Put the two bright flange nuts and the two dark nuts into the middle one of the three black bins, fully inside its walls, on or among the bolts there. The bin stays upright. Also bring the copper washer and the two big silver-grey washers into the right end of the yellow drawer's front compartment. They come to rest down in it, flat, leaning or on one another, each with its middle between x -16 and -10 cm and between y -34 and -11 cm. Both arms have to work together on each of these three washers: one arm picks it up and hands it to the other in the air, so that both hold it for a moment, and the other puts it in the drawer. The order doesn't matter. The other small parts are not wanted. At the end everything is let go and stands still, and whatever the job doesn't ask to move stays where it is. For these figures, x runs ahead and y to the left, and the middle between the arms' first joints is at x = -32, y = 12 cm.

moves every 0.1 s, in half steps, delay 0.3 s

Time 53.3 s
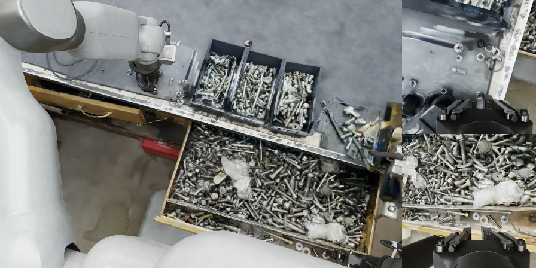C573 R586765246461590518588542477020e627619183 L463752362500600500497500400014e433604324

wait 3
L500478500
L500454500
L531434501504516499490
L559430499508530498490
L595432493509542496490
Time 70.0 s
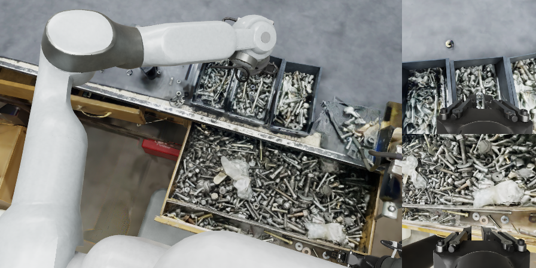C573 R586765246461590518588542477020e627619183 L539739367519596522592491461014e445633328

L498522500e502522498
L496508501e498514498
L500500502500498500514
L499500504500498500509
L500500502500500500506
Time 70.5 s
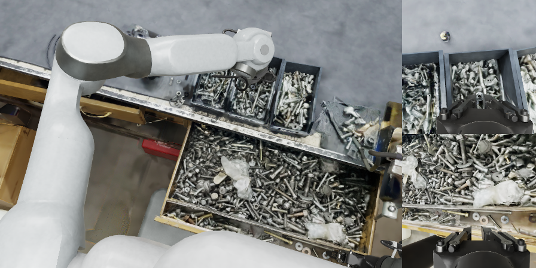C573 R586765246461590518588542477020e627619183 L539746367519596522592490461014e447639327

hold
hold
hold
L498482490
L493464479
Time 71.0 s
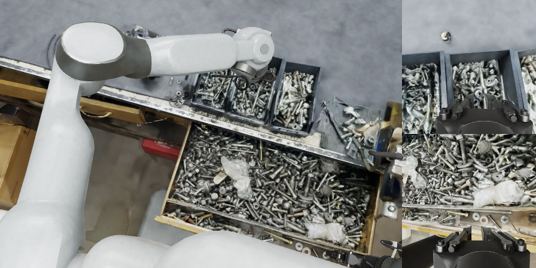C573 R586765246461590518588542477020e627619183 L539746368519596523592491462022e445638327

L490436465
L488420454
L491420451e453480500
L492428455e458492497
L496450464
L499466476
